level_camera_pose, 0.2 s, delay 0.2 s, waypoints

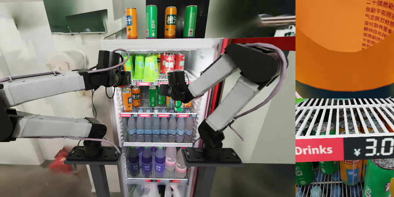R 132 244 730, 5 19 98, 100 1 -5, 79. L -134 157 662, 6 19 98, 100 -1 -6, 55. Camera 428, 0 38 92, 100 1 0
R533561433505519598600501495079 L466539416506519598600499494055

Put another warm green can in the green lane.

R538549427503522598600500497080 L470549419503522598600499497014
